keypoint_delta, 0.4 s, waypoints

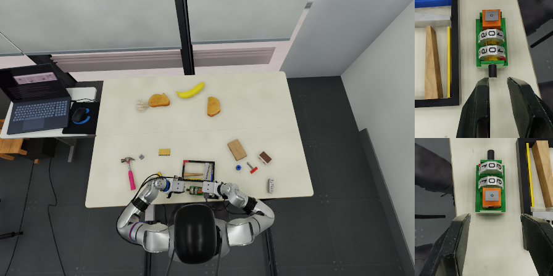R -5 1030 110, -64 76 7, 9 -1 100, 48. L -120 1036 115, 63 77 -5, -10 2 -99, 17. Camera 1104, 0 94 35, 100 0 0

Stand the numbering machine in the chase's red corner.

R500499500500501496500501505 L497499501501501505499501496
